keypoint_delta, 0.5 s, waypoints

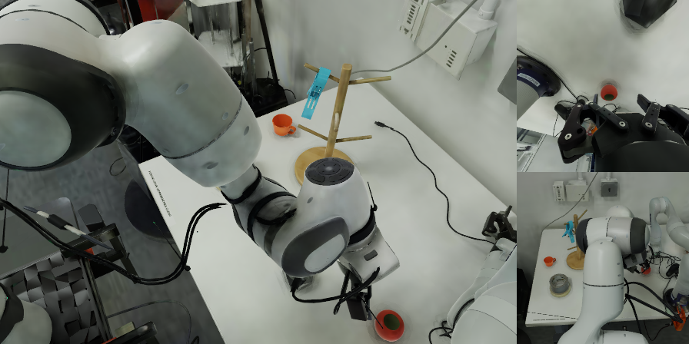R 218 774 305, 34 92 -18, 35 5 94, 87. Camera 865, 0 78 62, 100 0 0

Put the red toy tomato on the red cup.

R517505474502505507510494504
